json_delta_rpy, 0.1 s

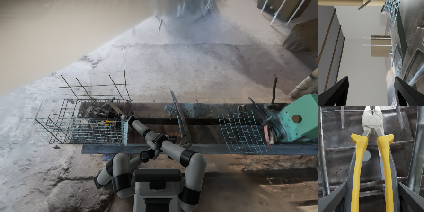R 480 336 46, 6 70 -71, 99 -10 -2, 56. L 319 -124 124, 51 -86 0, -1 -1 -100, 53. Camera -123 4 1231, 54 -1 -84, 0 -100 1

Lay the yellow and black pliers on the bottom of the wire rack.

{"right": {"position": {"x": 0.5, "y": -0.3, "z": 0.7}, "grip": 0.17}, "left": {"grip": 0.60}}
